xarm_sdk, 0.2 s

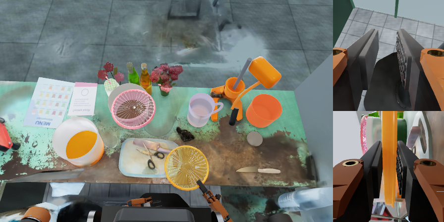R 233 -199 91, 81 59 0, 0 0 -100, 11. L 137 10 -30, 18 -69 -71, -97 -26 1, 18. Camera 57 -14 1291, 44 -1 -90, 2 -100 2
right.set_servo_cartesian([233.0, -199.3, 91.0, -89.8, 0.0, -53.6])
right.set_gripper_position(134)
left.set_servo_cartesian([137.1, 9.8, -29.6, 179.5, -45.1, -74.5])
left.set_gripper_position(211)

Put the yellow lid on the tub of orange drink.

right.set_servo_cartesian([249.1, -157.3, 123.2, -89.5, -0.3, -46.7])
right.set_gripper_position(0)
left.set_servo_cartesian([137.0, 9.7, -29.6, 179.4, -45.1, -74.5])
left.set_gripper_position(215)
